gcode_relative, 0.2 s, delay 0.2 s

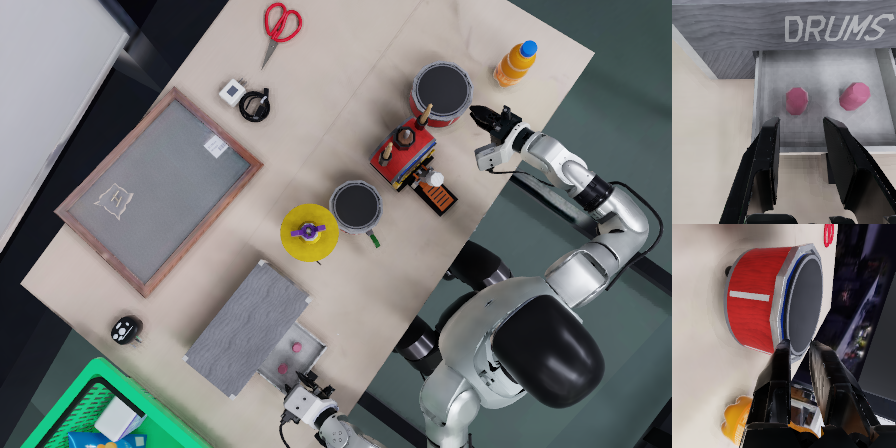R 323 -280 114, 89 9 -45, 45 4 89, 15. L 155 356 62, 75 13 -65, 18 -98 1, 29. Camera 257 149 1194, 7 -6 -100, -66 -75 0

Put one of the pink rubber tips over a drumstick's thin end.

T1 G91 G1 X-2.8 Y10.8 Z3.3 A1.7 B-0.2 C1.6 S27.7
T2 G91 G1 X6.3 Y2.1 Z-5.7 A0.4 B0.0 C0.0 S28.4
